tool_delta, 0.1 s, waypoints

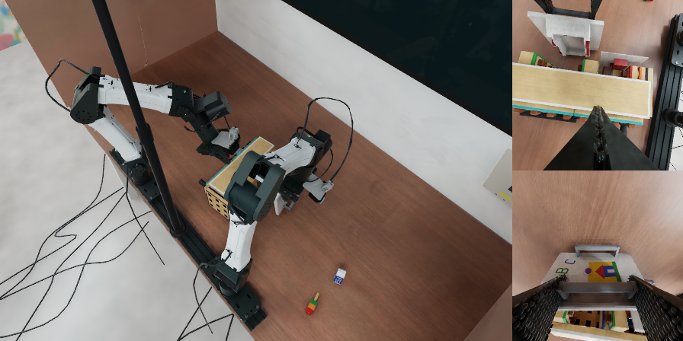R 122 971 635, -10 98 16, -54 8 -84, 85. L -91 909 697, 46 84 -29, -53 -1 -85, 0. Camera 1070, 0 81 59, 100 0 0

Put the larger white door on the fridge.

R487502502498492510459 L512503495498504504501
